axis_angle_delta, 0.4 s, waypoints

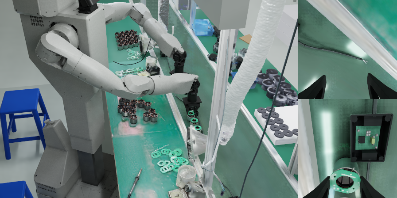R 586 251 36, 0 0 -100, 86 51 0, 42. L 458 408 108, 0 1 -100, -95 30 0, 56. Camera 937 -1452 1307, -28 78 -56, 94 34 0

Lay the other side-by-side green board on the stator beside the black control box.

right position: 0.4 -0.5 0.7; rotation: -0.27 0.35 -0.90 0.3; gripper: 0.0
left position: 0.0 0.0 0.0; gripper: 5.8
